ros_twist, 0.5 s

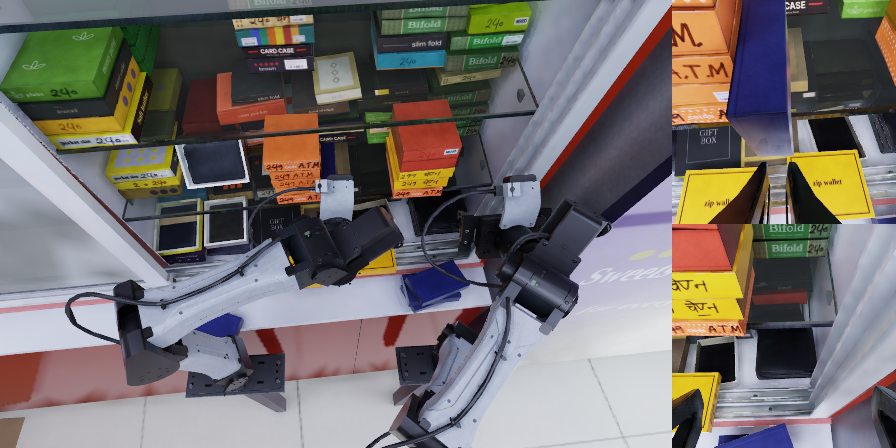R 193 -271 314, 85 2 -53, 3 -100 2, 98. L 227 2 283, 82 -1 -57, -1 -100 0, 13. Camera -147 15 896, 50 -2 -87, -5 -100 -1

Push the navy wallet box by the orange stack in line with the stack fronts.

right_twist: {linear: {x: 0.000, y: 0.000, z: 0.000}, angular: {x: 0.00, y: 0.00, z: 0.00}}
right_gripper: {position: 0.098}
left_twist: {linear: {x: 0.045, y: -0.005, z: 0.000}, angular: {x: 0.00, y: 0.00, z: -0.02}}
left_gripper: {position: 0.005}
